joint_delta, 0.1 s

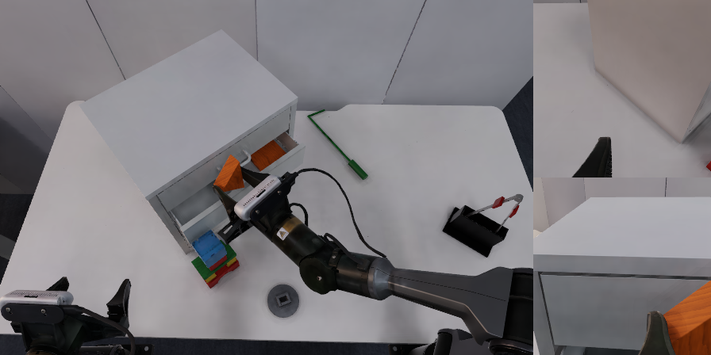R joints 62 92 -50 33 -37 -28, 289 72 329, 71 70 -10, 70 -72 -1, 49. L joints 1 1 -28 -4 62 3, 113 295 293, 86 -4 -51, -4 -100 1, 99. Camera -11 6 892, 48 0 -88, -1 -100 -1

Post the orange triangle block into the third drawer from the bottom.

R520543465505462497489
